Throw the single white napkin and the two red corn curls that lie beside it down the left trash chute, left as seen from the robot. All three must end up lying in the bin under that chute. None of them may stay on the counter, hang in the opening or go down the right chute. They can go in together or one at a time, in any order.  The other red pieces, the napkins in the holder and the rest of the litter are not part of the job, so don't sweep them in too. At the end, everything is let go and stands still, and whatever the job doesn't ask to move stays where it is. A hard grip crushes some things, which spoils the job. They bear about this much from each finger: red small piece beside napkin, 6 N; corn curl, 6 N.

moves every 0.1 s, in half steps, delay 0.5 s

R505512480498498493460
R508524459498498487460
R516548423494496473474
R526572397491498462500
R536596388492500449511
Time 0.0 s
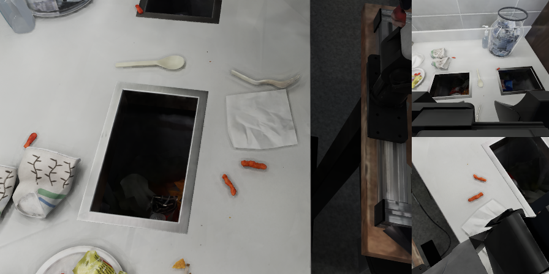C562 R504606373428568513520503598074

R545610390491504441500
R550614397492506440500
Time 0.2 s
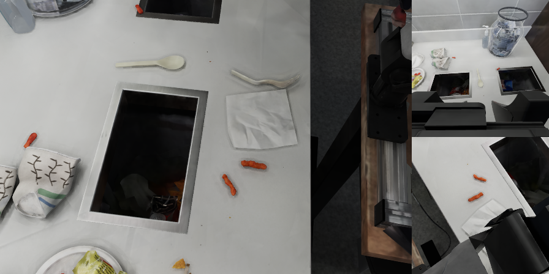C562 R504606371428568512519503598039

R551610401495508442500
R550608405497508444500
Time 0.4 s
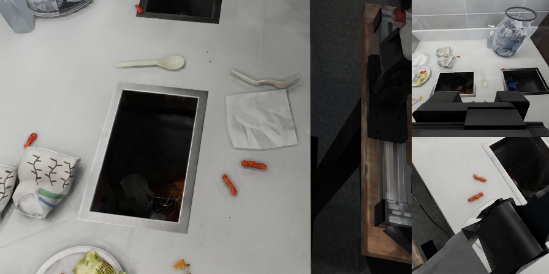C562 R503608362429570507514504599037

R549608404496506445500
R545614411496506445500
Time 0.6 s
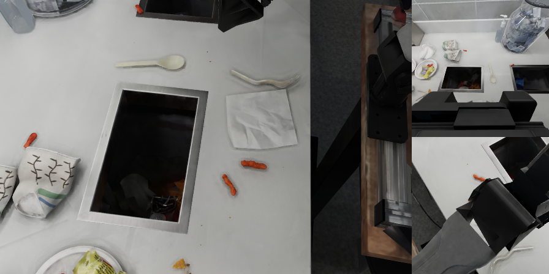C562 R505617348440580501510506599033

R543618413496504445500
R542616430494502449500
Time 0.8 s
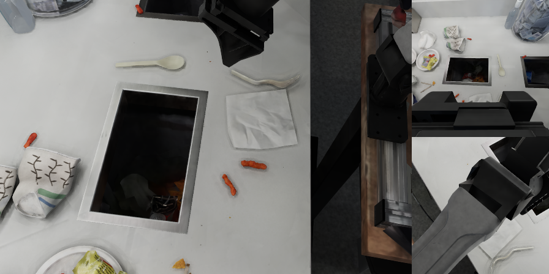C562 R507625339450587499510507599033

R538610443493502454500
R531580466493502466500
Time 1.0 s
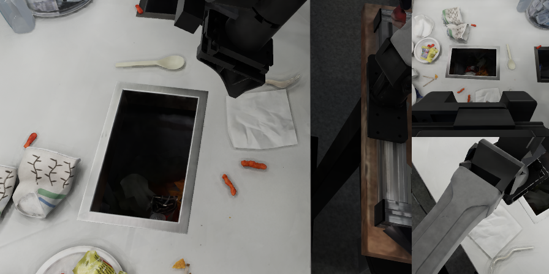C562 R509632331460592498510506599033

R520558480494502476500
R516536488495502485500
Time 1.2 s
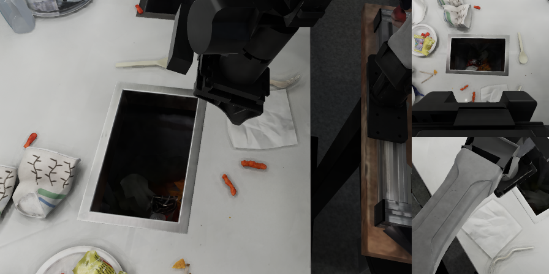C562 R511639326468595498511506599033

R515528492497500489500
R515526495499500489500
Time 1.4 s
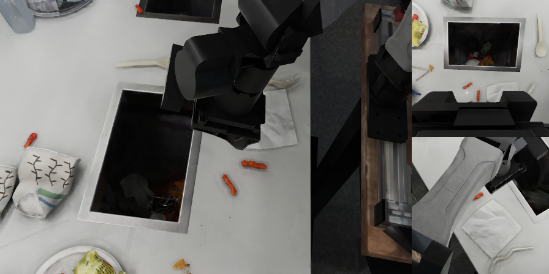C562 R513649321481598497511505599033

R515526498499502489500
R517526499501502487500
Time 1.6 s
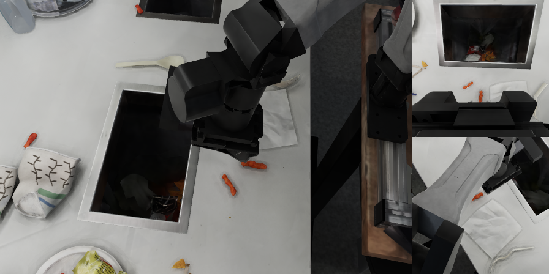C562 R514651320484599496512506599033

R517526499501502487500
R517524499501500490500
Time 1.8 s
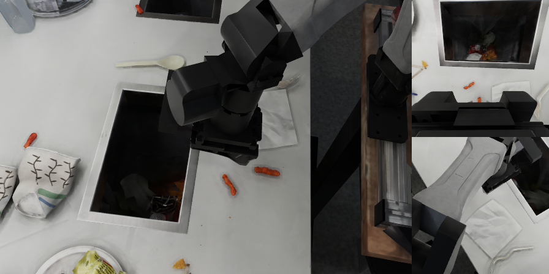C562 R514651319484599495512507599033

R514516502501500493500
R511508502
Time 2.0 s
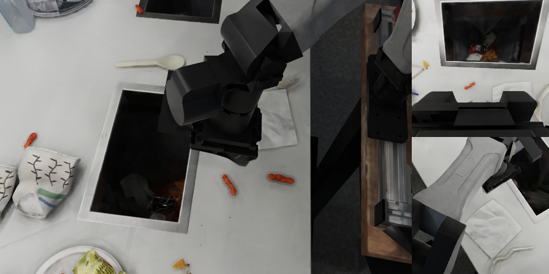C562 R513651319484599495512507599033

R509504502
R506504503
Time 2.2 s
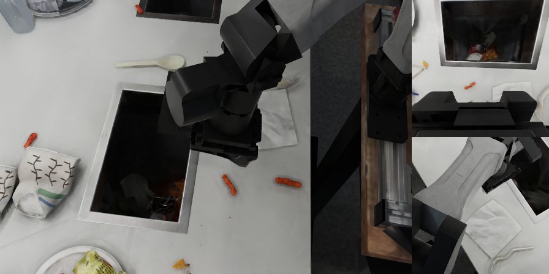C562 R514653319487599495512507599033

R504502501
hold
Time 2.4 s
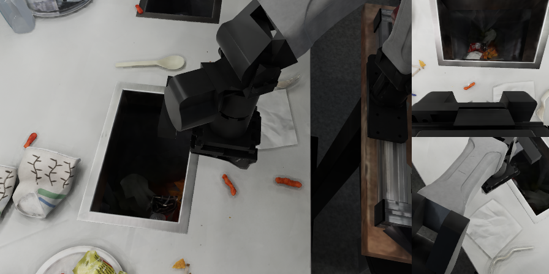C562 R515654319488599495512507599033

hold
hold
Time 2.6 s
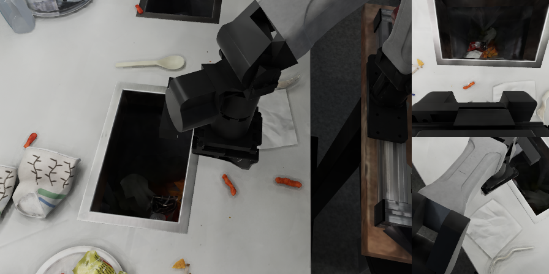C562 R515654319488599494513507599033

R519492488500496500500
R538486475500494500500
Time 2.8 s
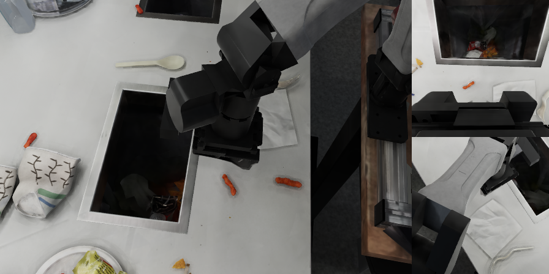C562 R516655319489599495513507599033

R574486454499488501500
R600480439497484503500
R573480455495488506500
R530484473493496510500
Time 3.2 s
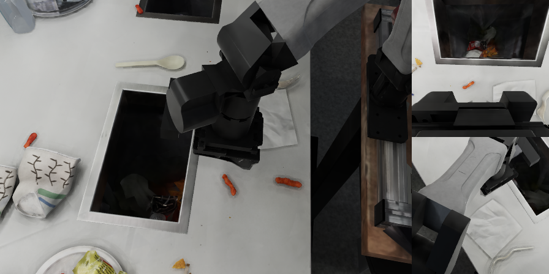C562 R516655318489599495513507599033

R497490495493504510500
R486490501495506509500
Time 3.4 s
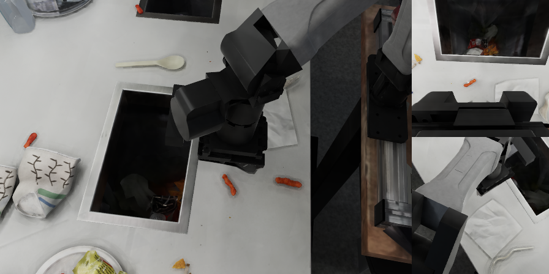C562 R521656315492600495509505599033

R483484501495504509500
R482482500493504510500
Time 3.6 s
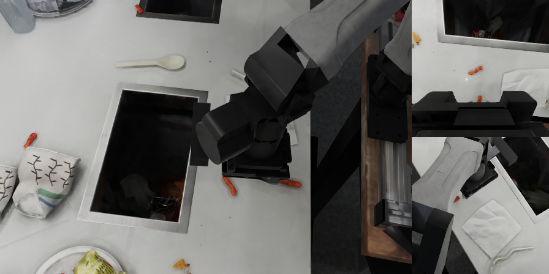C562 R532656309493600495501505600033

R483482501495504509500
R483482501495502509500
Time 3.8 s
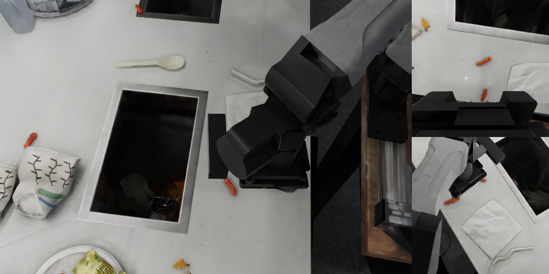C562 R533656309494600495501506600033

R486482501495502509500
R490486499496500507500
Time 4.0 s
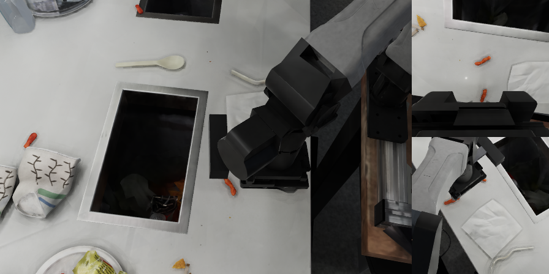C562 R533657309494600495501506600033

R494492497
hold
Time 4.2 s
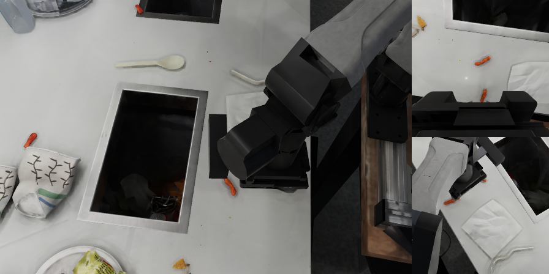C562 R532656309493600494502506600033

hold
hold
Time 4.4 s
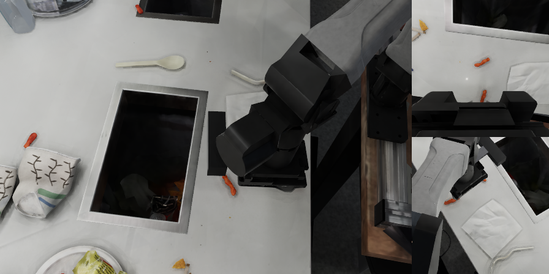C562 R531655309491599493503507600033

R506520508505512494500
R512538514509526487500
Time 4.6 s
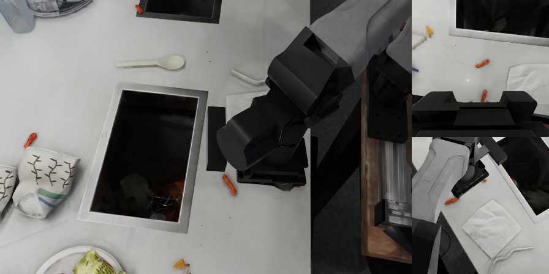C562 R531654309489599492503509600033

R518556516513536479500
R524572521516542474500
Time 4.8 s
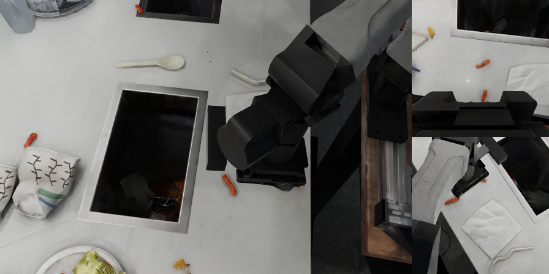C562 R531654309489599492503509600033

R522564517513534477500
R518546513510524482500
R509526505507514490500
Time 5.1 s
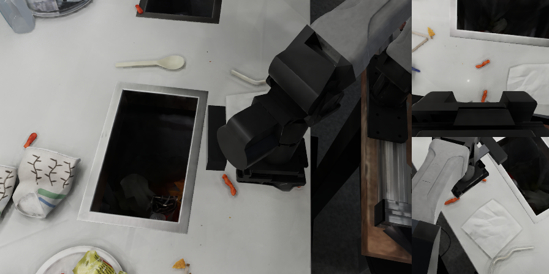C562 R531655309490599492508508599033

R504518504505510494500
R504518504505506494500
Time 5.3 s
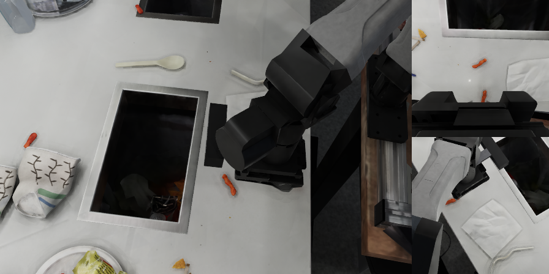C562 R532658310494600495515506599033

R504518504505504494500
R506518505505504494500
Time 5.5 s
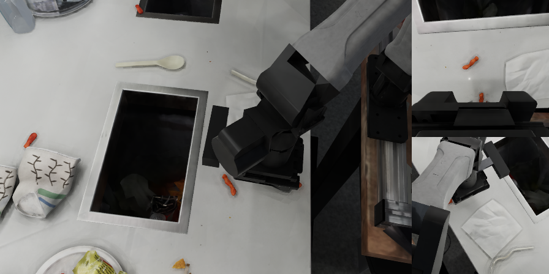C562 R534662311498600498522502597033

R504514504504502496500
R503508503
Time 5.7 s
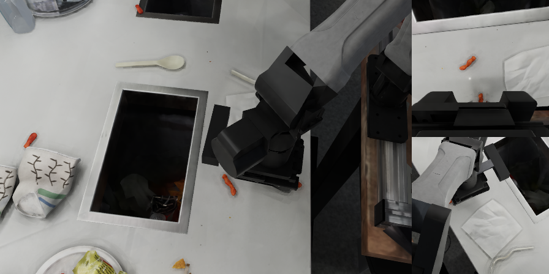C562 R534662311498600498525502597033

R501504501
hold
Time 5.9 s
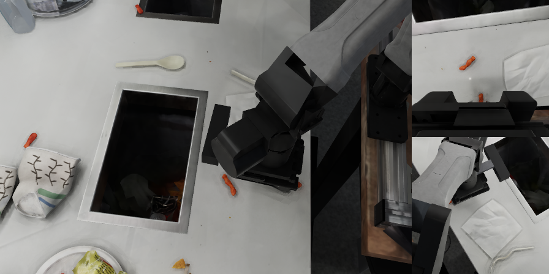C562 R534662311499600499525502597033

hold
hold
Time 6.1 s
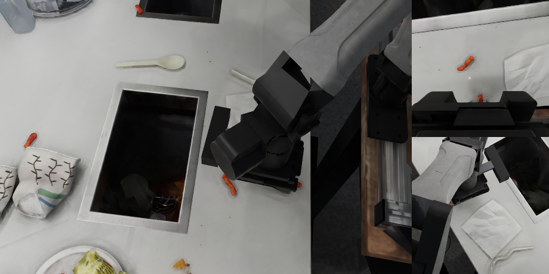C562 R534664311500600500526500597033

hold
hold
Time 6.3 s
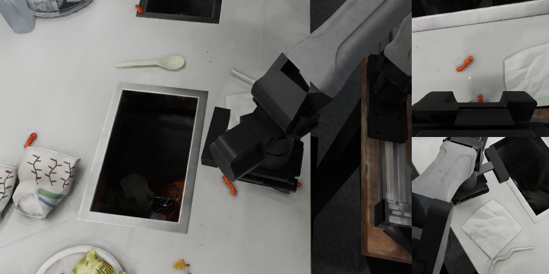C562 R534664311501600500526500597033

R501500501500500500475
R501500501500500500475
R501500501500500500487
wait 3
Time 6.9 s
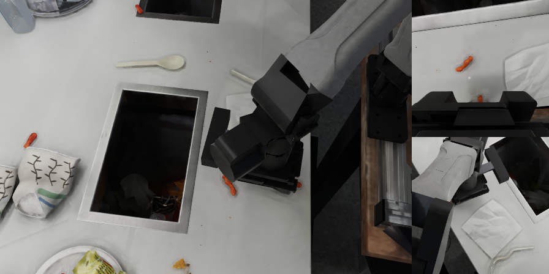C562 R534664311501600500526500597015

hold
hold
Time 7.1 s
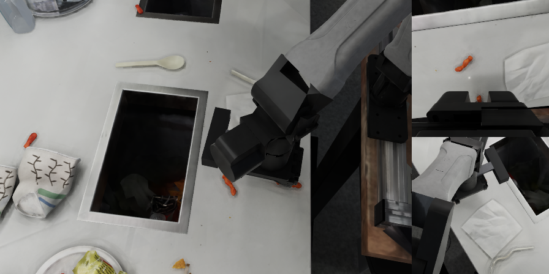C562 R534664311501600500526500597008

hold
R490482502499504501500
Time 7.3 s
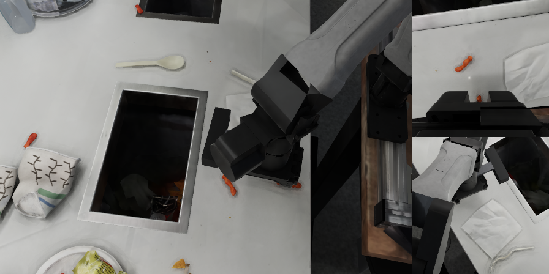C562 R534664312501600500527500596008

R483464504497508503500
R437448508496516507500
R394432510494522513500
R357436509490526518500
R352458515492526515500
R364482520496524507500
R368492518496524504500
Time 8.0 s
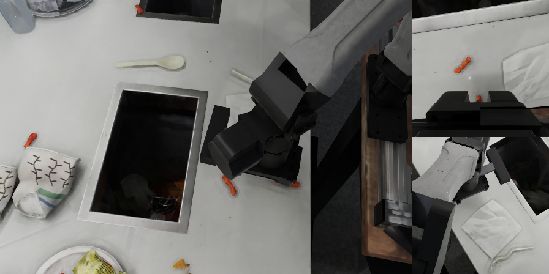C562 R533663313501600500529500596008

R366494517493524507500
R364494517492526509500
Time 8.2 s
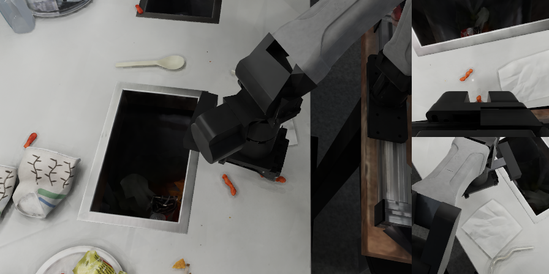C562 R516656313491599495539508592008

R378494514493524507500
R391498510493522505500
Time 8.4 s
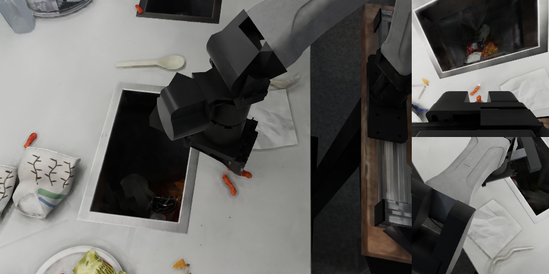C562 R506656315488599495544510589008

R434496505494514500500
R469496502497508497500
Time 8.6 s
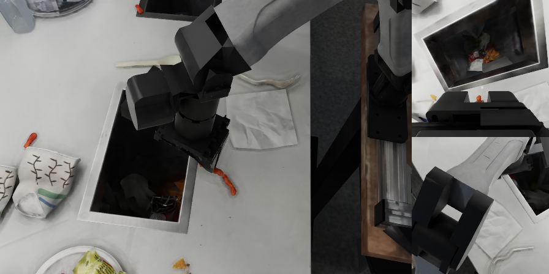C562 R491657317483598494551514585008

R499494499498504493500
R505492494498502493500
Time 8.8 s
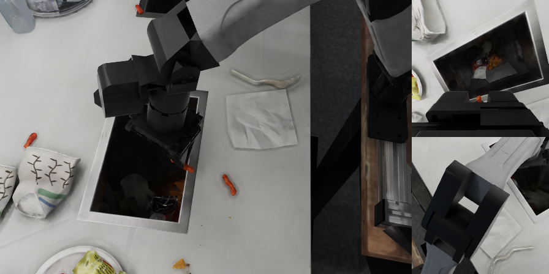C562 R482657318479598494555517582008

R507494493498500493500
R508494494498500493500
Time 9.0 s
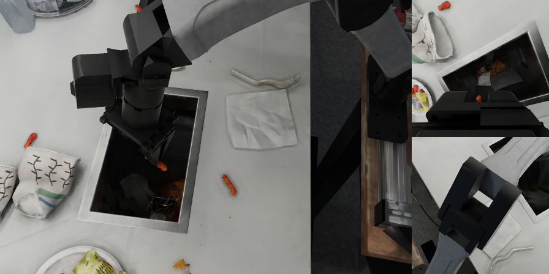C562 R473658319475597493559520578008

R508496494498500493500
R505494494498500493500
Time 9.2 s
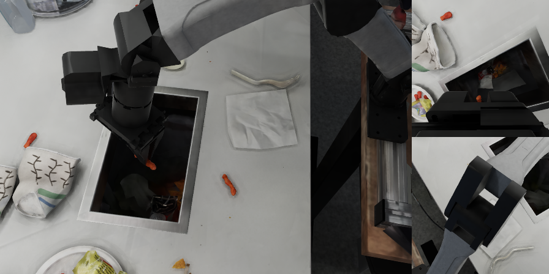C562 R472658320475597494560520578008

R505496494
R505496494
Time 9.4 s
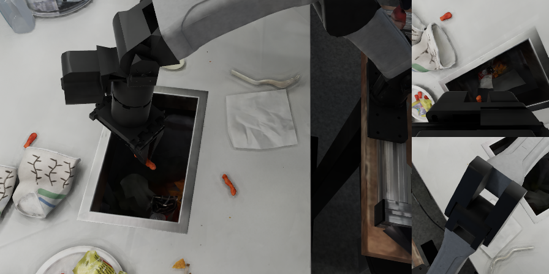C562 R472658320476597494560520577008

R507500495
R504500496
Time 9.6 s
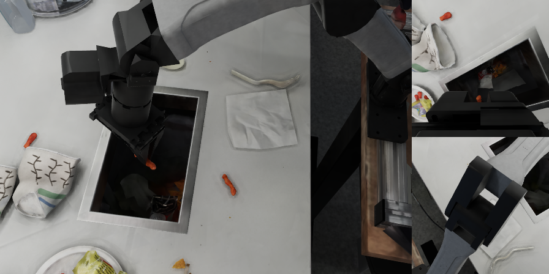C562 R472658320476597494560520577008

hold
hold
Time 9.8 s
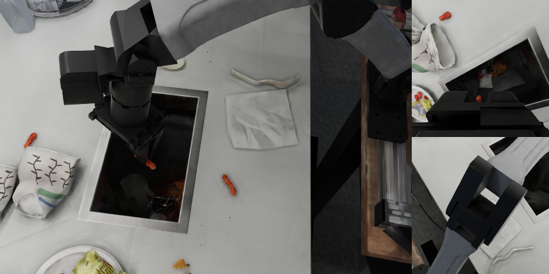C562 R472657320477597494561519577008

hold
hold
